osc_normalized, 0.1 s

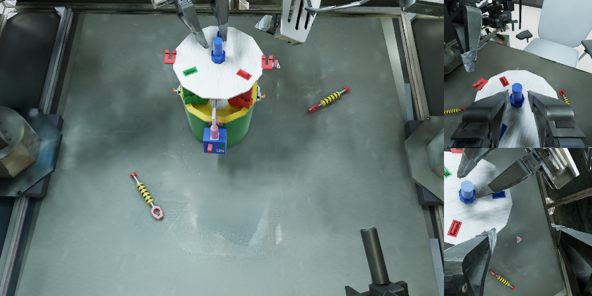R 139 -49 319, 44 51 -74, 90 -19 40, 63. L 105 33 276, -78 -38 -50, -44 90 1, 28. Camera -374 3 836, 44 2 -90, 3 -100 -1

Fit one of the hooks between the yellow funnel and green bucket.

[0.000, 0.000, 0.000, 0.000, 0.000, 0.000, -1.00, 0.020, 0.018, 0.001, -0.015, 0.007, -0.001, 0.07]
